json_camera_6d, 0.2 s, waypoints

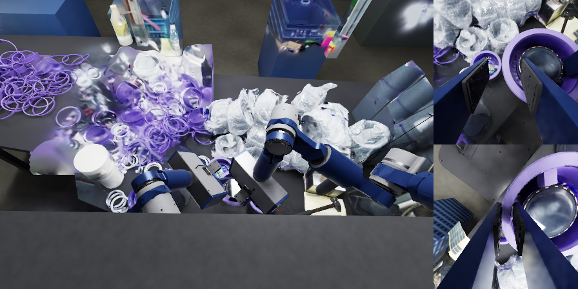R 88 170 635, -9 56 82, -61 -69 40, 12. L 10 97 650, 46 9 88, 61 69 -39, 36. Base. Head 0 60. Camera 876, 3 -51 -86
{"right": {"position": [0.088, 0.170, 0.635], "rotation": [-0.791, 0.460, -0.404, -0.606, -0.686, 0.403], "gripper": 0.012}, "left": {"position": [0.010, 0.097, 0.650], "rotation": [0.641, -0.722, -0.262, 0.613, 0.686, -0.392], "gripper": 0.036}, "base": [0.000, 0.000, 0.000], "head": [0.000, 1.049]}

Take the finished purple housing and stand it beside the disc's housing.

{"right": {"position": [0.088, 0.170, 0.635], "rotation": [-0.791, 0.459, -0.405, -0.605, -0.687, 0.403], "gripper": 0.000}, "left": {"position": [0.015, 0.097, 0.657], "rotation": [0.646, -0.715, -0.266, 0.605, 0.693, -0.392], "gripper": 0.033}, "base": [0.000, 0.000, 0.000], "head": [0.000, 1.048]}
